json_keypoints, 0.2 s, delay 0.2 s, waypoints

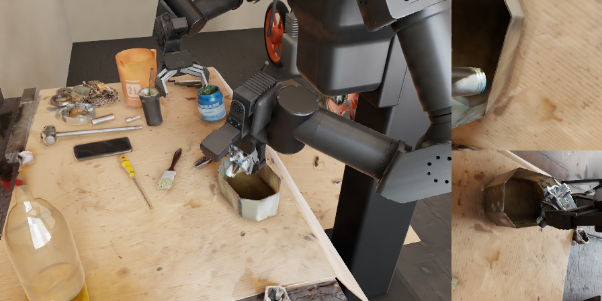R 298 -165 203, -14 75 -65, 98 18 0, 107. L 221 72 142, 3 -32 -95, 59 -76 28, 76. Camera 440 823 701, -20 -80 -56, -97 25 -1
{"right": {"points": [314.6, -255.1, 280.4, 235.6, -176.6, 203.0, 360.0, -153.5, 202.9]}, "left": {"points": [217.4, 110.2, 255.8, 249.3, 35.2, 155.5, 193.0, 108.4, 128.8]}}

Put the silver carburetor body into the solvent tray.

{"right": {"points": [313.5, -254.3, 288.9, 231.3, -179.1, 211.6, 354.6, -150.3, 212.0]}, "left": {"points": [203.7, 107.8, 258.6, 223.6, 48.6, 152.5, 190.3, 89.7, 137.6]}}
